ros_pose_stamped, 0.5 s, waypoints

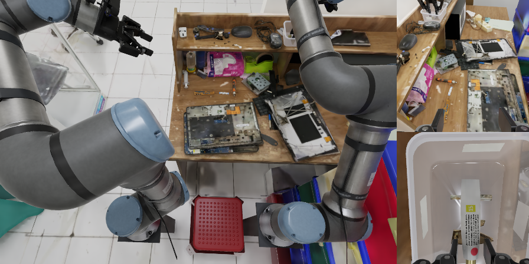R 773 -362 259, 0 0 -100, -100 -3 0, 33. L 517 218 412, 12 -78 -62, -99 -15 0, 66. Camera -44 33 908, 44 2 -90, 3 -100 -1
right_pose: {position: {x: 0.7727, y: -0.3617, z: 0.2592}, orientation: {x: 0.719, y: -0.695, z: -0.001, w: 0.001}}
right_gripper: {position: 0.0329}
left_pose: {position: {x: 0.5168, y: 0.2178, z: 0.4117}, orientation: {x: 0.683, y: -0.584, z: 0.332, w: 0.287}}
left_gripper: {position: 0.0661}

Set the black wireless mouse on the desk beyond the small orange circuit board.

right_pose: {position: {x: 0.7736, y: -0.3209, z: 0.3333}, orientation: {x: 0.719, y: -0.695, z: 0.000, w: 0.000}}
right_gripper: {position: 0.0424}
left_pose: {position: {x: 0.5167, y: 0.2177, z: 0.4117}, orientation: {x: 0.683, y: -0.584, z: 0.331, w: 0.287}}
left_gripper: {position: 0.0657}
